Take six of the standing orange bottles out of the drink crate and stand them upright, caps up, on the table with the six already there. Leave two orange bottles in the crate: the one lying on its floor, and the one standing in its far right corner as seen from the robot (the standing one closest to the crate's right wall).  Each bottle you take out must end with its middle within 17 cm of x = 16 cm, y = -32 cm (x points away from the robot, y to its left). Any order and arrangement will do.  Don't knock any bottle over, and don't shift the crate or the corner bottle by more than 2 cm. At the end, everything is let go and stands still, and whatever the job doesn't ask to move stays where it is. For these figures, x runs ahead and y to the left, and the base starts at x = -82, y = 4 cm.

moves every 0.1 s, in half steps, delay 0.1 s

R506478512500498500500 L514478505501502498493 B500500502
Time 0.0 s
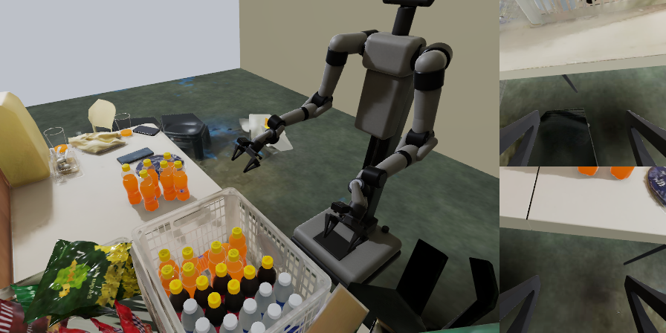C534 R484676512434566464440482578089e584623576 L565675401446565446442518579089e655623480

R515456521498494499500 L526456509502506494493
R521440533497482498500 L537442510503516485488
R522440544495474496500 L547442507507524478493
R523440549498468496500 L549442501507528473489
R527442545496464495500 L547442497507530473493
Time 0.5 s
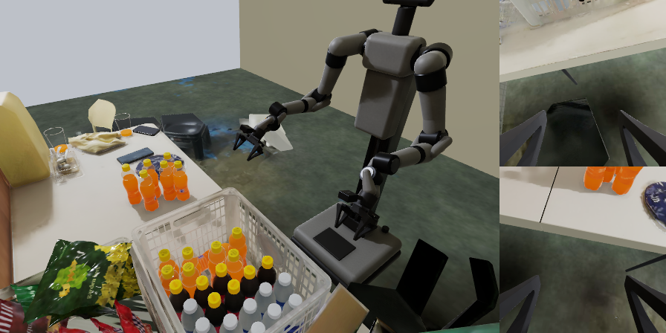C534 R487663518440565453429485569089e585622589 L573665404448573456455520587073e664620474

R528440540496460495500 L542438491505530474489
R526440542496460495500 L542438491505530474493
R527440537495460496500 L543442492505528474489
R528440536494460495500 L544442490506528472493
R528442536495460494500 L545442489506530472489
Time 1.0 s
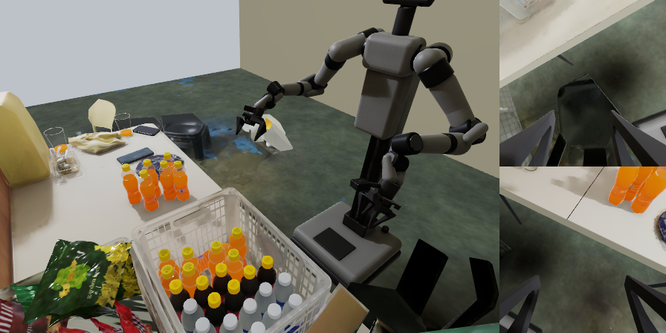C534 R493646529462565433410491542089e583613609 L584652403457586474484521596055e676602457

R528442536496460495500 L546440484505530474493
R530438534495460496500 L546440482505528474500
R530438534494460495500 L545442483506528475500
R528442536495460494500 L547442477505528474500
R525444541495462494500 L551442471503528472500
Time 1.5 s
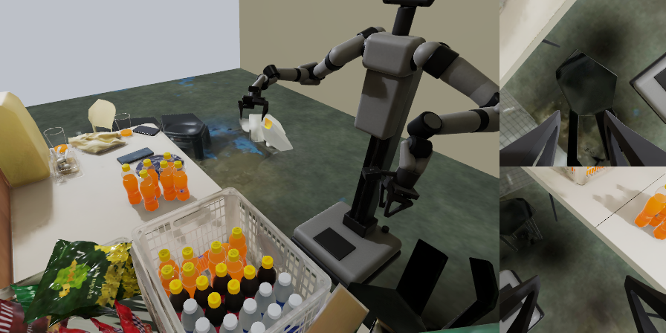C534 R499630538491562422400495508089e582603620 L596639402474596490515514598045e681576445

R526438539494462495500 L547442473505528474500
R524436538494462495500 L546440472503528475500
R524436538494462495500 L552436469505526476500
R523432539494464495500 L561432471505524476500
R519424539494476498500e490460517 L574422460501514486500
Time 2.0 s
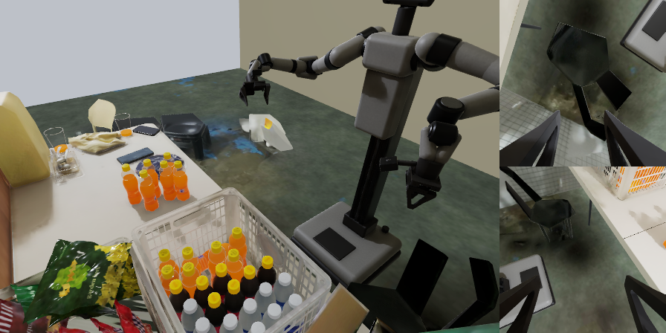C534 R506616548522558421403501474089e580597623 L609626396495600501541501591045e683557444

R519422539496486499500e498460523 L578418458499506494500
R515458523500492500500 L574428457
R510498507 L561438461
R506512499 L549448471
R503506500e501476513 L533464479
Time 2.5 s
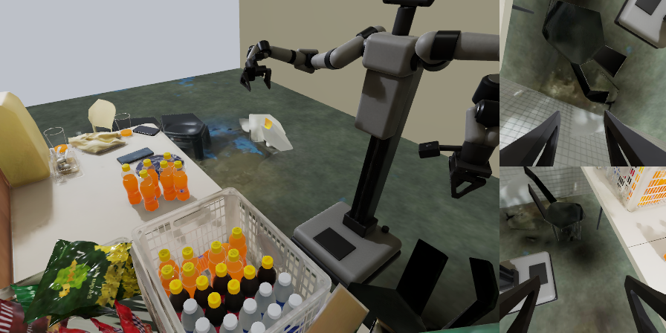C534 R508603554528557423406499465089e578590626 L626610388501600502546498589045e689540449

Re499470514 L526470482
L525474483
L525476486
L521478488
L518484493
